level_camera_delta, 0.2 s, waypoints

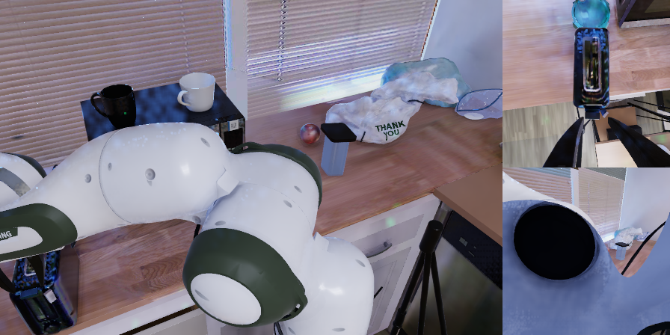R -435 650 454, 1 100 0, 95 -1 30, 48. Camera 848, 0 62 78, 100 0 0

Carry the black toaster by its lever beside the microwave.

R498500499499500501501
